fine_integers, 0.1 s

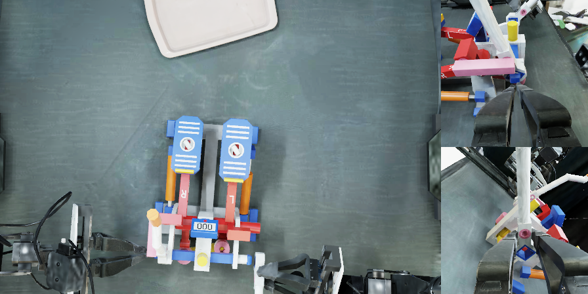R -172 -73 106, 8 100 -1, 72 -5 69, 14. L -137 119 96, -6 -94 -34, -100 6 0, 0. Camera 3 6 871, 3 -2 -100, 0 -100 2
-17226,-7311,10591,-8230,-17472,-17904,1447,-13740,11942,9585,14082,-14972,9809,0

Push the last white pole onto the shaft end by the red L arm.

-16964,-7278,10808,-8287,-17391,-17982,0,-13738,11944,9569,14094,-14979,9793,0
